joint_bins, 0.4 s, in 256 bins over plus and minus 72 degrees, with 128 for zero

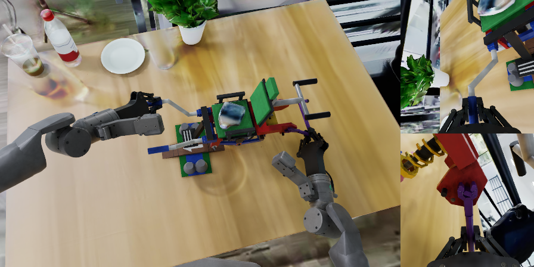R joints -2 30 -29 -86 -28 12 -22, 526 -240 94, 99 5 -12, 13 -47 87, 10. L joints -79 67 108 -104 -25 4 -2, 523 174 189, 68 -55 -49, -67 -21 -71, 13. Camera 123 25 878, 43 4 -90, 10 -100 0

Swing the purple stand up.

131 134 120 126 105 146 124 0 128 128 128 128 128 128 128 0
